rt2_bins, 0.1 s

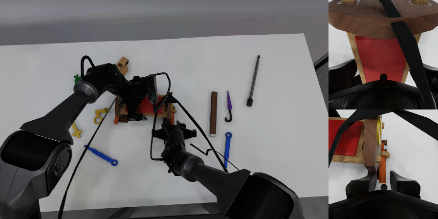R 362 -17 34, 62 -1 -79, -3 -100 0, 26. L 426 79 72, -4 -38 -93, 99 -11 0, 92. Camera 177 18 774, 31 -1 -95, -3 -100 0

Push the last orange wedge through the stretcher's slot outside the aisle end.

0 120 123 134 144 136 121 190 124 133 139 126 134 145 17
